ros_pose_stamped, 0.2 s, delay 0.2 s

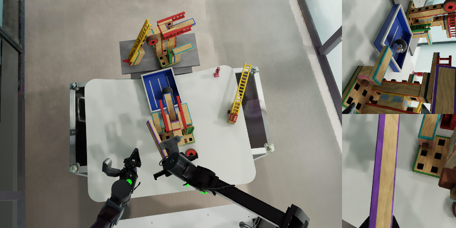R 276 21 204, 43 38 -82, 30 -92 -27, 16. L 315 137 172, 88 -27 -39, 30 -32 90, 54. Camera 150 25 1200, 29 -4 -96, -13 -99 0
right_pose: {position: {x: 0.2759, y: 0.0215, z: 0.2039}, orientation: {x: -0.947, y: -0.115, z: -0.246, w: 0.170}}
right_gripper: {position: 0.0156}
left_pose: {position: {x: 0.3153, y: 0.1373, z: 0.1716}, orientation: {x: 0.720, y: 0.420, z: 0.374, w: 0.406}}
left_gripper: {position: 0.0542}

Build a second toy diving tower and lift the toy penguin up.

right_pose: {position: {x: 0.2523, y: 0.0415, z: 0.1616}, orientation: {x: -0.931, y: -0.211, z: -0.143, w: 0.263}}
right_gripper: {position: 0.0000}
left_pose: {position: {x: 0.3153, y: 0.1374, z: 0.1714}, orientation: {x: 0.720, y: 0.420, z: 0.374, w: 0.406}}
left_gripper: {position: 0.0551}
